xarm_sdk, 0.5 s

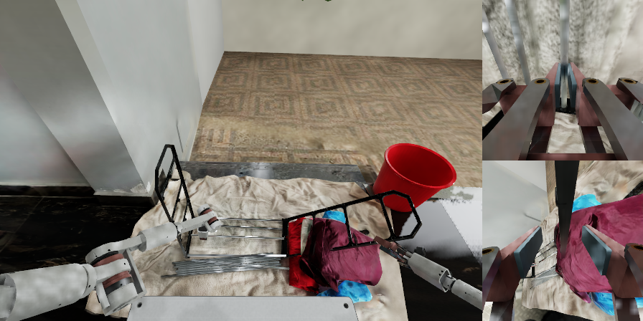R 472 -481 275, 78 42 -48, -14 -62 -77, 49. L 623 177 38, 19 12 -97, -98 3 -19, 8. Base. Camera 113 1 1045, 71 0 -71, 0 -100 0
right.set_servo_cartesian([471.7, -481.2, 274.7, -121.6, -24.9, -47.3])
right.set_gripper_position(534)
left.set_servo_cartesian([623.0, 176.7, 37.8, -169.2, 7.3, -90.6])
left.set_gripper_position(88)
base.move(0.0, 0.0, 0.0)

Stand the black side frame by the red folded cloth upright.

right.set_servo_cartesian([477.9, -478.6, 269.7, -121.8, -25.1, -47.6])
right.set_gripper_position(82)
left.set_servo_cartesian([623.1, 177.0, 37.9, -169.2, 7.3, -90.6])
left.set_gripper_position(0)
